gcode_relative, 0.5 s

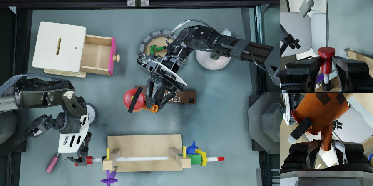R 43 -41 187, -87 48 -6, -29 -61 -74, 21. L -98 147 176, -77 -1 -64, 64 1 -77, 19. Camera 2 -8 858, 12 0 -99, -1 -100 0

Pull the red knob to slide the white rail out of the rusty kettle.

T1 G91 G1 X10.0 Y4.6 Z4.4 A0.1 B0.0 C-3.5 S0.0
T2 G91 G1 X-0.2 Y-15.9 Z-0.2 A0.0 B0.0 C0.0 S0.0
